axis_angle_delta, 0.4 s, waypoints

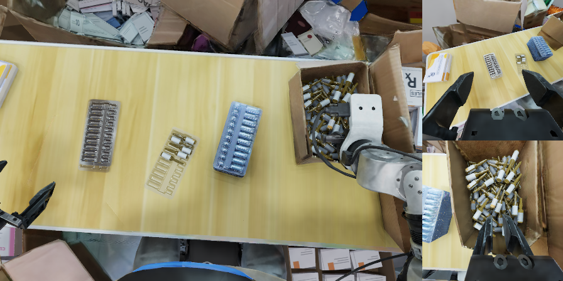R 274 -232 110, 48 1 -88, 1 -100 0, 14. L 166 281 207, 75 -32 -58, -37 -93 4, 81. Camera 113 -3 753, 22 1 -98, 4 -100 0

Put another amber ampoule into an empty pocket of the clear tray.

right position: 0.5 0.0 -0.6; rotation: 0.00 -0.02 -1.00 13.0; gripper: 1.5
left position: 0.0 0.0 0.0; rotation: -0.53 -0.84 -0.10 0.1; gripper: 8.2
